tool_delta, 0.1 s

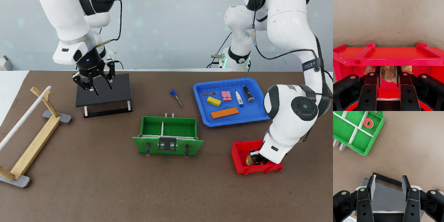R -216 575 524, 17 98 -7, -88 12 -46, 46. L 370 802 353, 0 100 0, -100 0 -10, 23. Camera 847, 1 80 60, 100 -1 0

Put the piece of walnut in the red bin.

R500500500500500500499 L500500500500500500481
